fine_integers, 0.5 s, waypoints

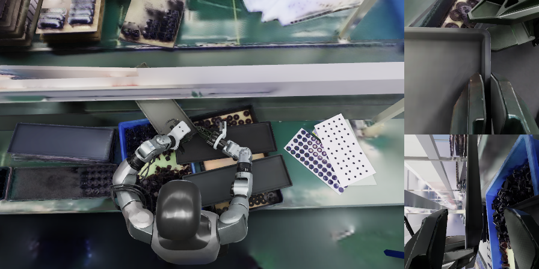R 388 -29 125, 55 84 -6, -1 -6 -100, 44. L 356 6 131, 42 -63 -66, -81 -59 5, 6. Camera 7 -47 1110, 35 0 -94, 0 -100 0
38761,-2946,12548,-15848,4512,-4614,4445,35640,605,13119,22696,-11281,9968,601

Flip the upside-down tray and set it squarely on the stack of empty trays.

34474,-4500,13819,-18200,286,-5691,4816,34961,12066,13492,25361,-9063,11032,0
